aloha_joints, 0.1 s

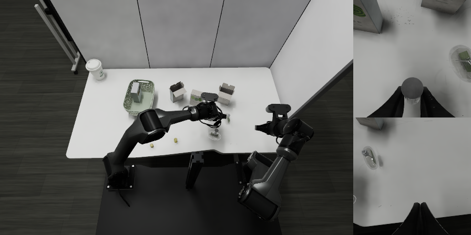R joints -35 34 -38 14 67 -34, 137 -346 222, 52 -11 -85, -12 -99 6, 0. L joints -64 126 -99 24 49 -66, 263 -137 105, 40 -20 -89, -26 -96 10, 17. Camera -197 49 934, 48 -1 -88, -3 -100 -1
[-1.125, 2.191, -1.721, 0.412, 0.847, -1.145, 0.17, -0.612, 0.599, -0.669, 0.238, 1.167, -0.593, 0.00]

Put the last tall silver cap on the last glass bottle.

[-1.188, 2.281, -1.863, 0.603, 0.872, -1.242, 0.10, -0.613, 0.599, -0.669, 0.238, 1.167, -0.593, 0.00]
